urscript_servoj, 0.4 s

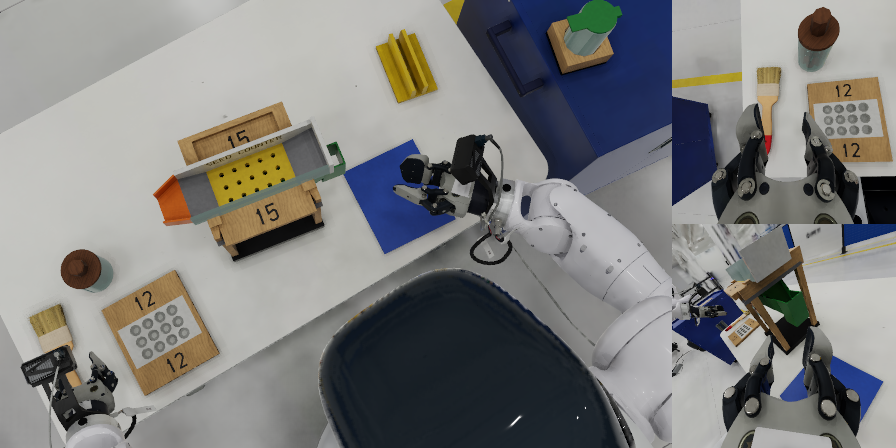R joints -102 -58 90 -101 -45 -37 -2, 381 -210 177, 76 65 -7, 58 -72 -38, 39. L joints 95 -57 -96 -106 64 -5 -37, 435 384 116, 77 -4 -64, -15 -98 -12, 48. Camera 195 47 1314, 16 -11 -98, -56 -83 0
servoj([-1.7867, -1.0162, 1.5745, -1.7614, -0.7871, -0.6420, -0.0313]) # right
rq_move(169) # right
servoj([1.6593, -0.9983, -1.6797, -1.8526, 1.1123, -0.0855, -0.6450]) # left
rq_move(149) # left

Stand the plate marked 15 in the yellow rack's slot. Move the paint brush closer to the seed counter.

servoj([-1.8147, -1.0262, 1.5024, -1.8115, -0.6211, -0.6323, 0.0303]) # right
rq_move(171) # right
servoj([1.5807, -0.9539, -1.6745, -1.8077, 1.0365, -0.1077, -0.8203]) # left
